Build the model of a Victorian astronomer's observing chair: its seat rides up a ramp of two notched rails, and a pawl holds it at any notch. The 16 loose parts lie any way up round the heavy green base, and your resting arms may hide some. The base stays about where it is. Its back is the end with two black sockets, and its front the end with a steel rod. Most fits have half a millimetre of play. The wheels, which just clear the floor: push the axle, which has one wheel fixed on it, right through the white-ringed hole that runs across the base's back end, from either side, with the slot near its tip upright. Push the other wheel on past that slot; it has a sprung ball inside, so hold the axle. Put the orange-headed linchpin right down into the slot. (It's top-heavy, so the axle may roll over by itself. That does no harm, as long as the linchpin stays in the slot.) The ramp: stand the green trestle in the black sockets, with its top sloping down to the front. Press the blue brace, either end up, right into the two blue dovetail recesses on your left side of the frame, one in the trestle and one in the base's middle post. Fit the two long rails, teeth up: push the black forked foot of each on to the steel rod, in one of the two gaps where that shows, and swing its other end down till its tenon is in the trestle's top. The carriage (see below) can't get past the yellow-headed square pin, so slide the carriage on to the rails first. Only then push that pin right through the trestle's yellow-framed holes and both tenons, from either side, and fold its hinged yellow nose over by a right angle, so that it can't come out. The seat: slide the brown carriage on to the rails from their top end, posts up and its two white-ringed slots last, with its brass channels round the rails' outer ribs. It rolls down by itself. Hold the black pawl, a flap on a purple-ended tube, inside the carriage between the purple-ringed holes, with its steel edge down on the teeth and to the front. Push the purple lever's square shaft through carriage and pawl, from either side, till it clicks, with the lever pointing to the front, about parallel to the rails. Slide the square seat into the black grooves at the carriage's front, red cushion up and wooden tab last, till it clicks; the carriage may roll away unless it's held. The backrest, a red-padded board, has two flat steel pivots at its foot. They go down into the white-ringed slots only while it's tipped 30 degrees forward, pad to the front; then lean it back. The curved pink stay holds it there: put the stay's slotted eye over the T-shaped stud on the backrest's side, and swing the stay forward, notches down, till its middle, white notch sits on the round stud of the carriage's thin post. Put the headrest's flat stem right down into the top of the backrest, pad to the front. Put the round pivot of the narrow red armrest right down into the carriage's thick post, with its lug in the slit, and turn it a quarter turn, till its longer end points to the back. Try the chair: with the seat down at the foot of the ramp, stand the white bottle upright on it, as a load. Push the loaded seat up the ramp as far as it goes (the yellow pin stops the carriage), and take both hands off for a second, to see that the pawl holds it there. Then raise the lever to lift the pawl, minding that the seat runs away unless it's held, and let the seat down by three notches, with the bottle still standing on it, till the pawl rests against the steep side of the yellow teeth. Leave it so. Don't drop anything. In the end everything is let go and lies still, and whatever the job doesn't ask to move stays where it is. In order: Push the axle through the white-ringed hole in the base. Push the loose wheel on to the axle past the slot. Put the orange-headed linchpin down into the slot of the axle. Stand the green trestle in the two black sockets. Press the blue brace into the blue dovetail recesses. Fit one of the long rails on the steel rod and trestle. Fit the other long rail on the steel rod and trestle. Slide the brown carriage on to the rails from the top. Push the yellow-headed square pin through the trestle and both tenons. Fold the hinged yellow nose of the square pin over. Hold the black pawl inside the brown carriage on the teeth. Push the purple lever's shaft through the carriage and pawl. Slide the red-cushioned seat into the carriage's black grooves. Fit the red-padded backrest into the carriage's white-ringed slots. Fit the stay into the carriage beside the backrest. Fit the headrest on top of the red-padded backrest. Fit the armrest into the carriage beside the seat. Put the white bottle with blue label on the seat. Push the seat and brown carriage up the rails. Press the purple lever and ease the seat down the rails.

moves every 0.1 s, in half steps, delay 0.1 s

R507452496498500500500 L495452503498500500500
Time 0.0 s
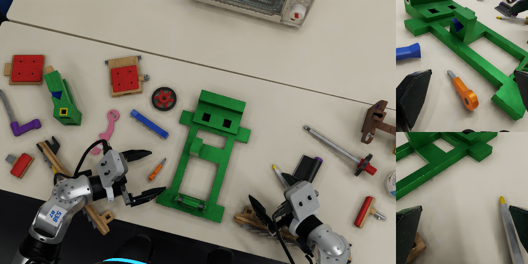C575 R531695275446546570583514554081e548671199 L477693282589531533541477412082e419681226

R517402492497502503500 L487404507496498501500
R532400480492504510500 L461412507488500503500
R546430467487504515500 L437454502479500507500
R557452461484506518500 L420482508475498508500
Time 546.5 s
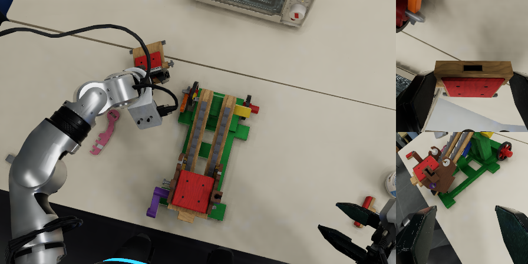C575 R548657258427549548568538563055e556623199 L476685329522584549407534484068e437643272

R485528507492482475500 L558468495503502469490
R484534510494478473500 L566460493502502463490
R486526509495482479500 L556466492501502469490
R486526509497480476500 L556460492501502467490
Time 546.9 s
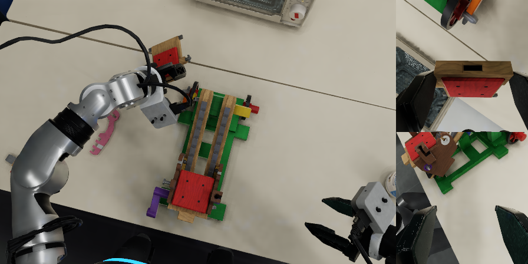C575 R545663260430561537565533569055e557624203 L486680329537578550415550484068e437644272

R484532512498476472500 L559452491502500463490
R486524511499480478500 L546460494501500469490
R489524513503480475500 L549454491501502467490
R486528518506476472500 L553444490499502461490
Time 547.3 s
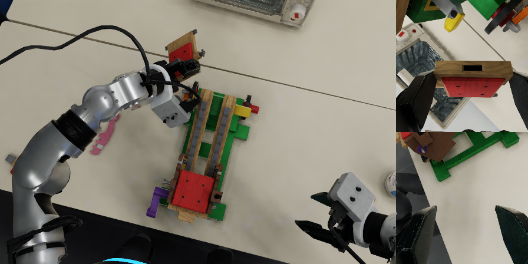C575 R543668261435571527560527575055e558624208 L493674328549570551425564484068e438645272

R481532523511468467500 L560430486500500453490
R481532527513468466500 L556426485499500451490
R483528533519468465500 L550422485497500451490
R482524537521470467500 L548418485497500451490
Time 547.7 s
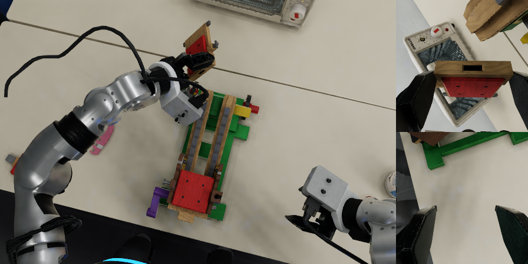C575 R538675265444580519548513587055e558624212 L501662326566555551445582482068e438645272

R481518541528472469500 L540416485497498451490
R480512546531474473500 L533416484495498452490
R480504550537476475500 L527416484495498452490
R479500552540478477500 L523416485495498450490e506516499
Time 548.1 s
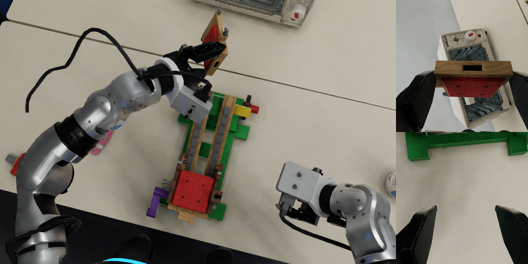C575 R535679272454585524535492593055e558625217 L507649324577537552469593478068e438647272

R481490553542482478500 L518422482493500450490e506520499
R481484553543486480500 L514422478491502451490
R484476555546490484500 L509432475489502453490
R484470555548492487500 L512444471486504454490
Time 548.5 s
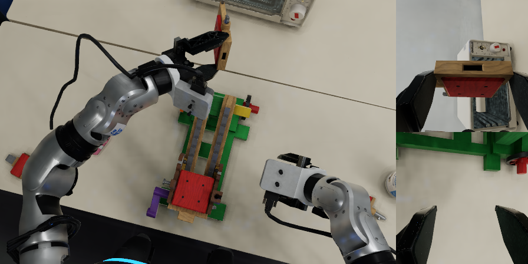C575 R532678280461582541525467591055e558626219 L509638322584519551496596471068e438650271

R481466551550494493500 L512466464482508457490
R476464548551496497500 L514478460481510459490
R460466542548494505500 L511492457479512460490
R446468535546492512500 L510496453479512460490
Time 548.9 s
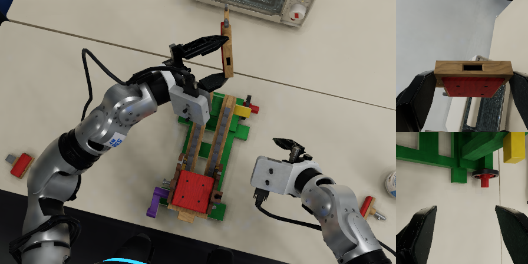C575 R529674289462569562524443578055e558627219 L511637316588505546517589458068e438656270

R434468527543492519500 L504498454477512460490
R431466522542492523500e505526511 L502496454477510462490
R436462515541494528500e504526507 L495494458477508462490
R438448514543496529500 L489494459477506462490
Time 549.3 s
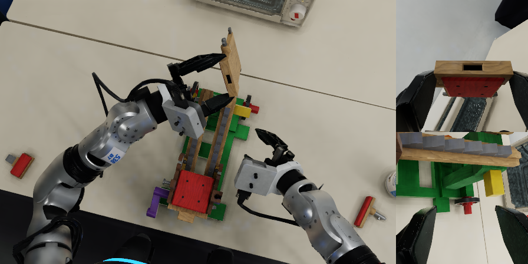C575 R519673292452548573532432566055e559630221 L511639310590494543532575442068e437665266

R443434513543498529500 L481494463477504460490
R449440503540500530500 L478494464475504461490
R461440499538502530500 L472494467475502463490
R468438495537504529500 L469492470478500464490
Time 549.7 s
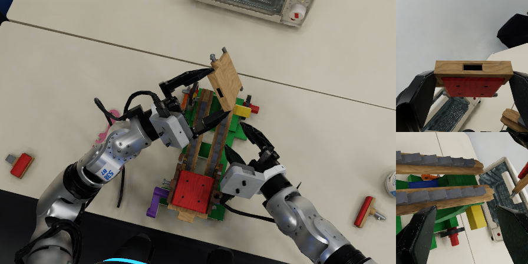C575 R511664294448521582547426549055e559634223 L506641305588482545547555430068e435672260

R479452497527502519500 L479490478486498474490
R485458495522502516500 L479490480489498478490
R488460494520502516500 L480494482489498480490
R488460492520504516500 L478498482487498480490
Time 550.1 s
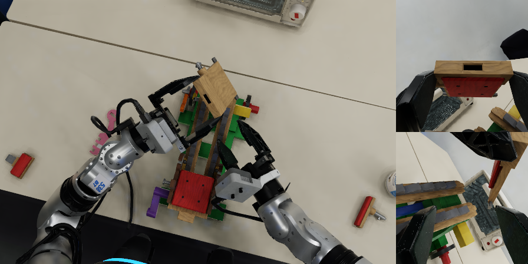C575 R509659293450505586557427537055e559635223 L502642303583476549555540427068e434677255

R488462492520502514500 L482494484490498482490
R488472492514500507500 L491492486495500489490
R492476494512500508500 L497494486498502492490
R492474492512500508500 L500496490e508510492
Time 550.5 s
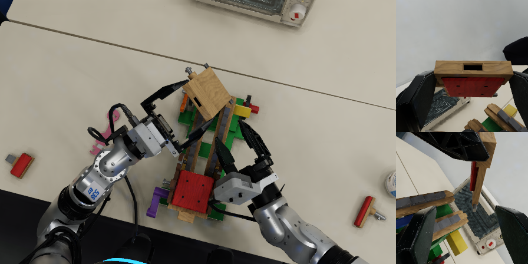C575 R509655293453496588563429531055e559637223 L499642302581473552559533426068e434679252

R494472491514502509500 L500496490
R492468492515502511500 L500496490
R492474492512500508500 L500496490
R492480494509498504500 L502498491
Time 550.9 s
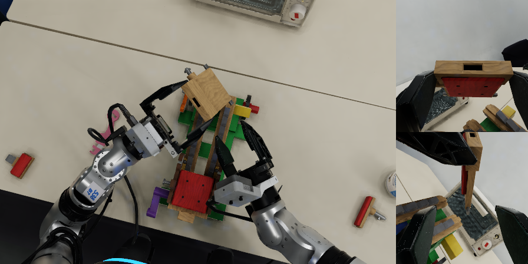C575 R509653292456489589568431525055e559637223 L499642302581472552559531425068e435680251

R492484494506496501500 L502498491
R493486495506496499500 L502498491
R493488495506496499500 L502498491
R493488495506496499500 L502498491
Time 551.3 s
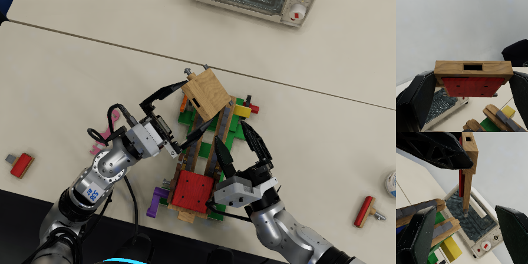C575 R509652292456487589569431525055e559637223 L499642302581472552559531425068e434680251

R493488495506498499500 L502498491
R493488497 L502498491
R493488497 L502496491
R491488496 L503496493
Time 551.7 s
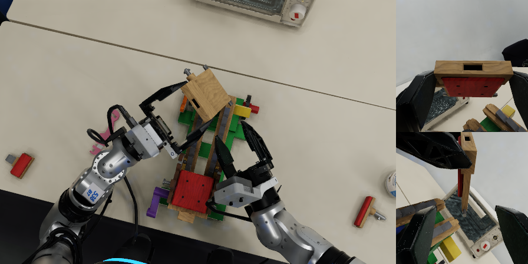C575 R509652292456487589568431524055e559637223 L498641301581472552559531425068e434680251

R493488495 L503500497
R493488495
R493488495
R493488495
R493488495
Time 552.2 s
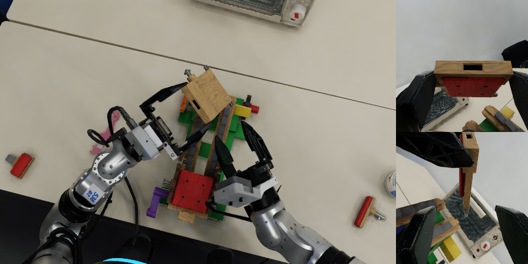C575 R509652292456487589568431524055e559637223 L499641301581471551559532425068e435680251

R493490495
R495492497
R498494498
R498494500
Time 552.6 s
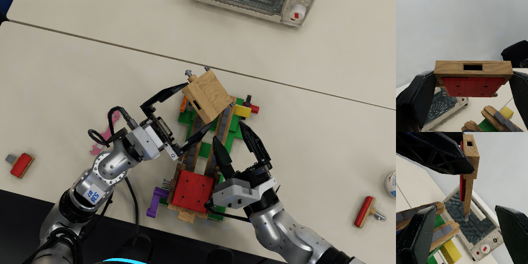C575 R508651292455486588568431524055e559637223 L499641301581471551558532425068e435680251

R500496500
hold
hold
hold
R491494516500500500477
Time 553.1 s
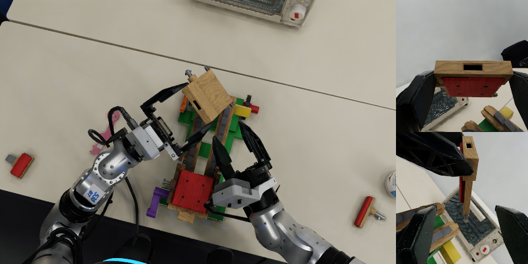C575 R508651292455486588568431524055e559637224 L499641301581471551558532425068e435680251

R484490528502502500477
R485492532500504500487
R490496529
R494498526
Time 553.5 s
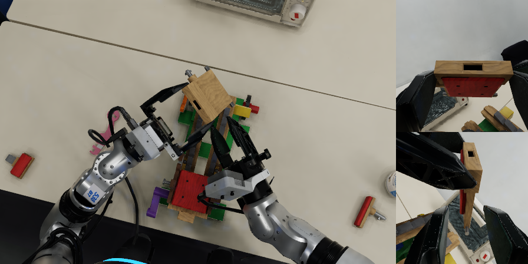C575 R505649296455485588568430523031e558638228 L499641301581471551558532425068e435680251

R493498524
R497498521
R496496519
R494496518
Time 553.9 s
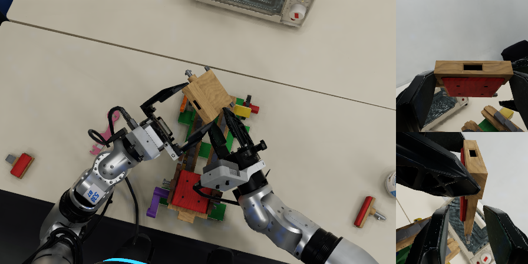C575 R504649299455485588568430523031e557639231 L499641301581471551558532425068e435680251

R494496518
R495496513
R498496511
R499496506
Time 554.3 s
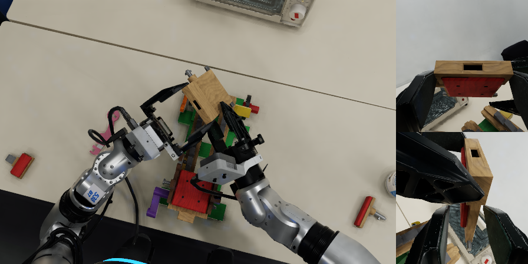C575 R503649301456485588568430523031e556640232 L499641301581471551558532425068e435680251

R501496504
R498496502
R498496502
R500496502
R498496502
R498496502
R498496502
R498496502
R498496502
R500496502
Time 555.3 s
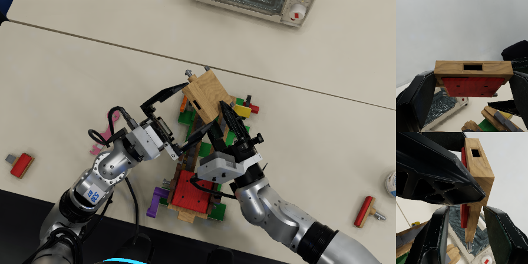C575 R503649301456485588568430523031e556640233 L499641301581471551558532425068e435680251

hold
hold
R500500500500500500469
R502500500500500500469
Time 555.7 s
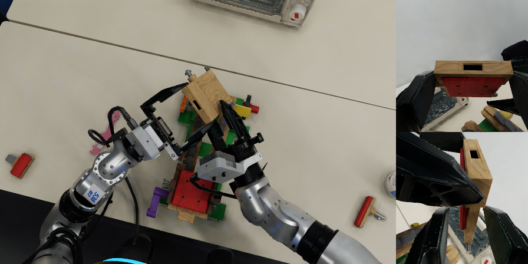C575 R503649301456485588568430522017e556640233 L499641301581471551558532425068e435680251

R502500500500500500484
R500502500500500500487
R500502500500500500487
R500502500500500500487
L500500500500500500514
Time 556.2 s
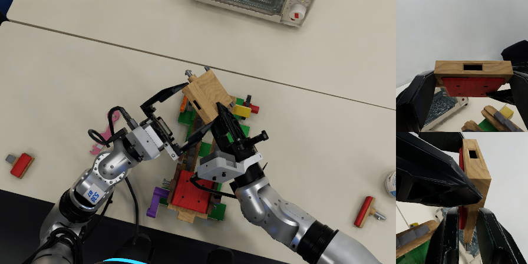C575 R503649302456485589568430522013e556640233 L499641301581471551558532425068e435680251

L500500500500500500514
L490504494500500500511
L481508488
L473510481
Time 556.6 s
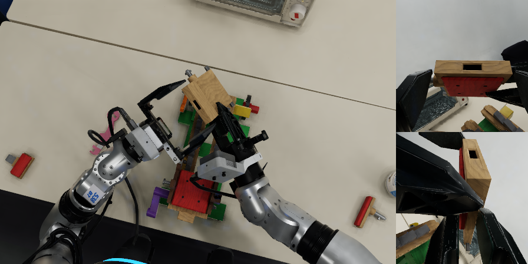C575 R503649302456485589568430522013e556640233 L498642300581472552559532426080e434680250

L475504481
L478504482
L482502486
L485504487
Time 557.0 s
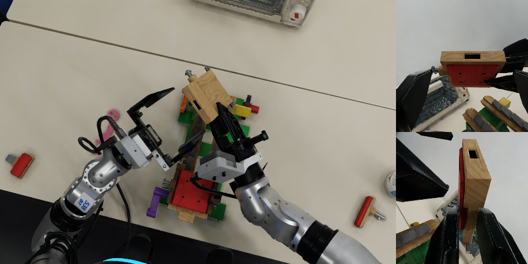C575 R503649302456485589568430522013e556640233 L493644297580471552559532426080e430681246

L485504489
L485504489
L485504489
L490502492
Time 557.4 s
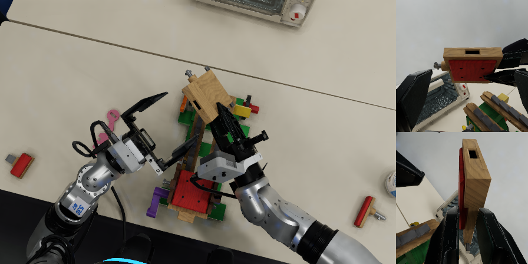C575 R503649302456485589568431522013e556640233 L491644296580471552559532426080e428682244

L495502495
hold
L500504498
L500504498
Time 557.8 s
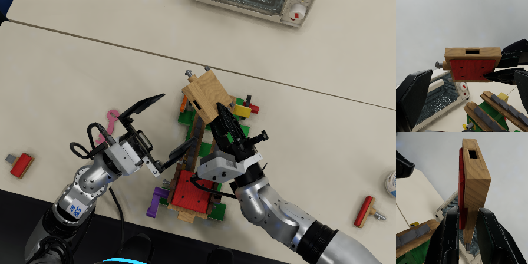C575 R503649302456485589568431522013e556640233 L490644296580470552559532426080e428682243

L500504498
L500504498
L500504498
L500504498
L500506498
L500506500
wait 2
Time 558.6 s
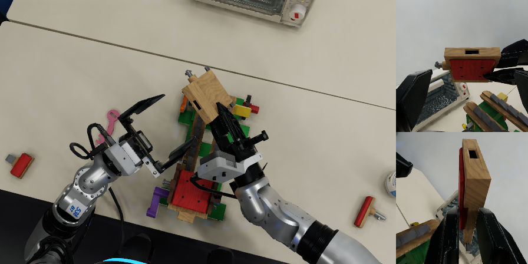C575 R503649302456485589568431522013e555640233 L490644295581471551559532426080e427681242

hold
R471496490494484499490 L484526512490500510500
R442494478490470500490 L468550524482500518500
R446492479492472500490 L468544524483498516500
R449496475490472500490 L464544522479498517500
R451498472487470499490 L458552524476496520500
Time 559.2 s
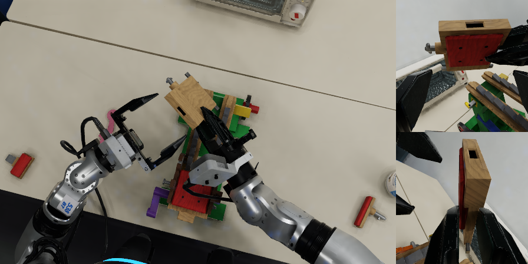C575 R495649299443491582564432536013e555639234 L486651298583484553555531423080e423680241

R455498473490472500490 L458552522477496517500
R458496468490472500490 L453548521475496516500
R459496462487468499490 L445550521471496517500
R468494466489472498490 L451540519476496514500
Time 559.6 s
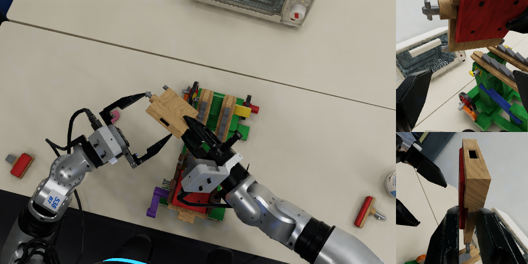C575 R487649293430497571555435552013e555638234 L478661302583503556553525419080e418677240

R479494462489470498490 L446538514474496512500
R485494452487468497490 L435538511470498513500
R490490457491474498490 L443530509474496510500
R507496447489474496490 L439522503471496507500
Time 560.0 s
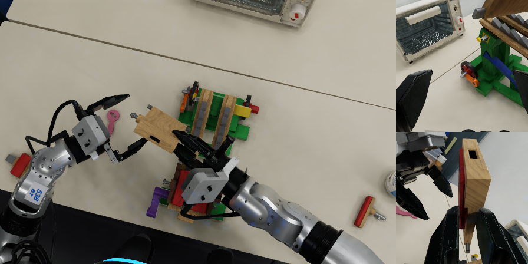C575 R485649286419503559545438565013e556635231 L468668304581519555553516417080e413672239

R524502435484470493490 L434520498468496505500
R527502445484474493490 L438514500472496504500
R529512446484480493490 L445502494475498499500
R539520446482484494490 L446496488473498498500
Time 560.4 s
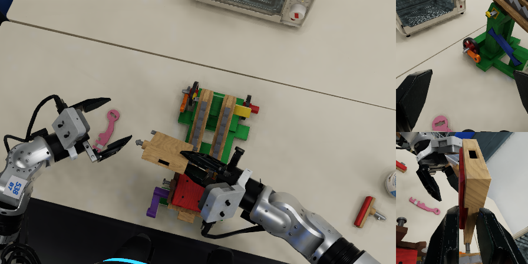C575 R490650277412511546531442575013e559632223 L459671303581530551553503415080e409668237

R553526443482488492490 L439492485471498498500
R532516458487490497490 L457492491481498498500
R524530480489494498490 L455476483480498492500
R525548494489496498490 L449464473473500488500
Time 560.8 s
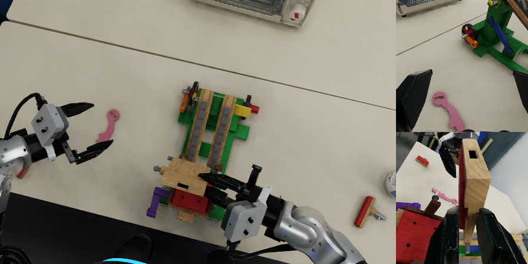C575 R496653269410518539525447581013e559630216 L452671300581537546552490415080e406663236

R527546500491498496490 L452464476475500489500
R514526499 L461452474478502484500
R506508499 L466440467479504480500
R502506498 L468438466481504480500
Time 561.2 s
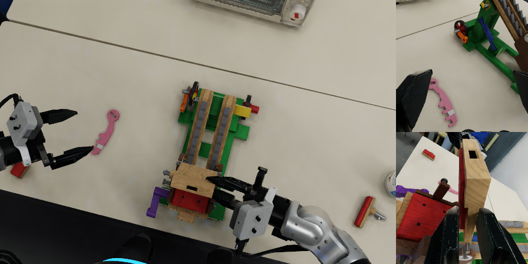C575 R500659270410521538523449583013e560631217 L444664294585537537549472417080e404657235

R502504498 L477440470485504481500
R502504498 L484446475490504482500
R502504498 L489452478493504485500
R502504498 L490462482493504489500
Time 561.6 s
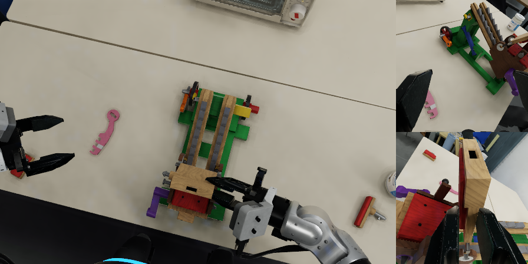C575 R500659270410521538523449583013e560631217 L442656289590531532542461418080e402653234

R502504500 L491468486494504491500
R502504500 L492472490496502493500
R502504500 L492476492496500493500
R502504498 L494478491496500493500
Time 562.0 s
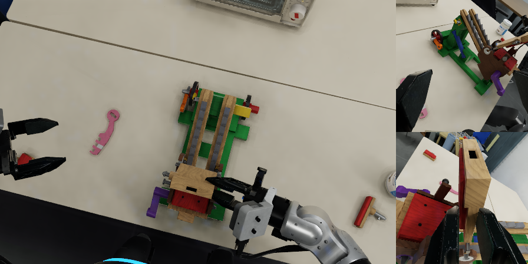C575 R500659270410521538523449583013e560631217 L441652286592528528538457418080e402651234

R502504500 L494482493
R502504500 L495482495499500496500
R502504500 L495480495499500496500
R502504500 L495484497
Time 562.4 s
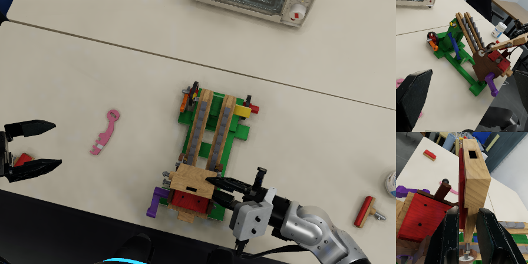C575 R500659270410521538523449583013e560631217 L441649285593526527536455419080e402651233

R504504499 L496490499
R502504500 L496494501
L496494501
L496494501
L496494501
L496494501
L496494501
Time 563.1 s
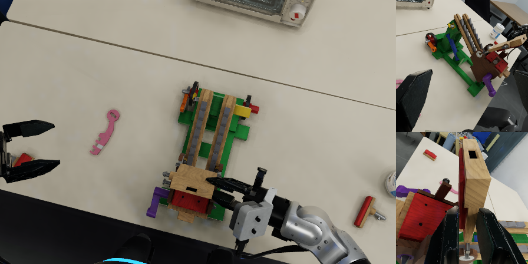C575 R500659270410521538523449583013e560631217 L441649285593525527536454419080e402650233

L498496500
hold
hold
hold
